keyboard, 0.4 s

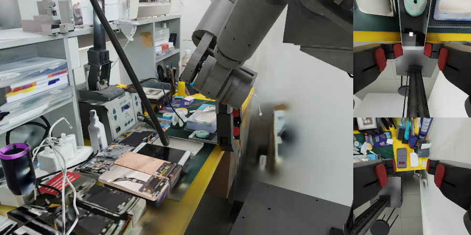R 339 167 1288, -29 95 13, 45 2 89, 106. L 173 430 795, 11 99 -5, 42 0 91, 46. Camera 438, 0 39 92, 100 0 0

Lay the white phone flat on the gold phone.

L> a9 r33 w2 i1 q2 j3 x10
